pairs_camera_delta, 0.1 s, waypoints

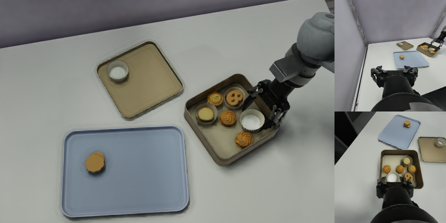R 216 22 1062, -34 57 75, -53 -77 35, 66. L -292 258 807, 5 -49 87, 100 4 -3, 102. Camera 1005, 0 -41 -91

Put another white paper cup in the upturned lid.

R: position x=-1 y=+0 z=-1 rotation rx=-0.3 ry=+0.2 rz=+0.3 grip=-7
